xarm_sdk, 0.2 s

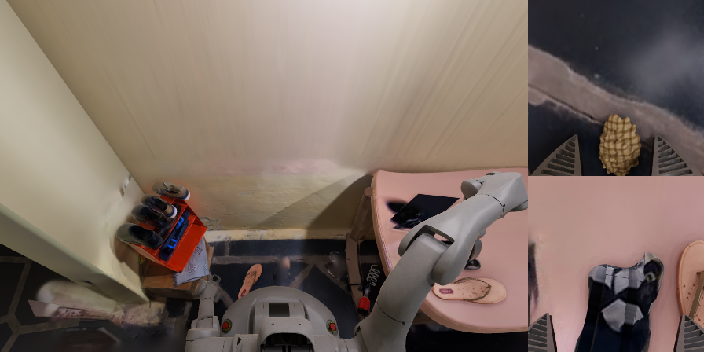R 354 -652 817, 0 -32 -95, -98 -17 5, 119. L 370 375 20, 15 -4 -99, -32 -95 -1, 71. Camera -60 32 1655, 66 3 -75, 2 -100 -3
right.set_servo_cartesian([353.9, -652.1, 816.5, 176.8, -18.3, -79.3])
right.set_gripper_position(842)
left.set_servo_cartesian([370.2, 374.6, 20.0, -179.5, -9.0, -18.9])
left.set_gripper_position(499)

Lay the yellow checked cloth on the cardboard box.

right.set_servo_cartesian([354.0, -652.1, 816.6, 176.7, -18.3, -79.3])
right.set_gripper_position(849)
left.set_servo_cartesian([372.4, 373.5, 20.9, -179.7, -9.4, -18.8])
left.set_gripper_position(496)
